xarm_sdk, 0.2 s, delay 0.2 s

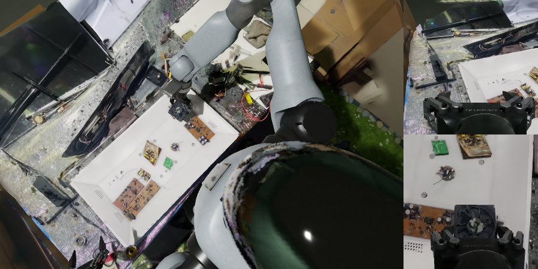R 403 -166 94, -1 25 -97, 100 3 -1, 82. L 292 459 223, 74 -31 -60, -38 -93 1, 102. Camera 101 35 1076, 14 -17 -97, -78 -63 0
right.set_servo_cartesian([402.6, -166.1, 93.9, -179.7, -14.7, 91.8])
right.set_gripper_position(681)
left.set_servo_cartesian([292.1, 459.0, 223.0, 179.2, -52.9, -21.6])
left.set_gripper_position(850)

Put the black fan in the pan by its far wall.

right.set_servo_cartesian([403.9, -101.9, 93.5, -180.1, -15.2, 88.2])
right.set_gripper_position(335)
